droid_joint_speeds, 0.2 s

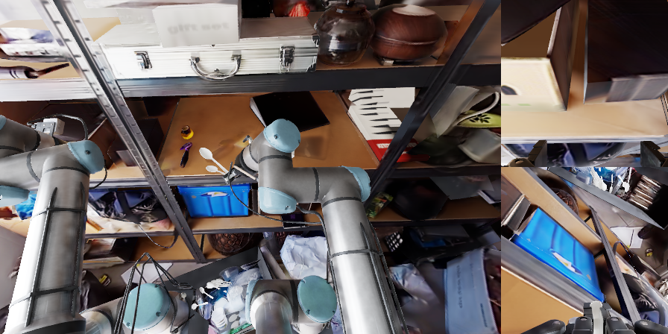R joints 88 -126 117 -103 -63 -41, 327 -6 90, 34 45 -83, -71 70 9, 10. L joints 108 -114 107 -110 -100 -163, 380 464 120, 48 -3 -88, -3 -100 2, 88. Camera -129 -66 637, 67 -1 -74, -3 -100 -2

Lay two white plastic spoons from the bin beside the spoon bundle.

[-0.73, -0.03, 0.21, -0.45, 0.03, 0.16, 1.00, 0.00, 0.00, 0.00, 0.00, 0.00, 0.00, 0.00]
